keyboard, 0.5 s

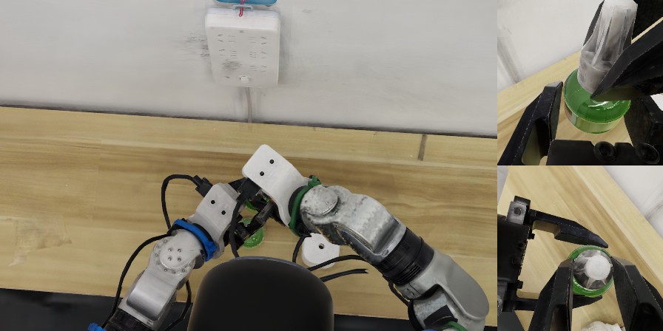R 16 1023 262, -52 77 38, 61 2 79, 26. L 15 1054 264, 66 40 63, 69 0 -73, 43. Camera 1175, 0 96 28, 100 0 0

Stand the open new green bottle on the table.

R> d1 r5 q23 x11 L> f2 e23 x12
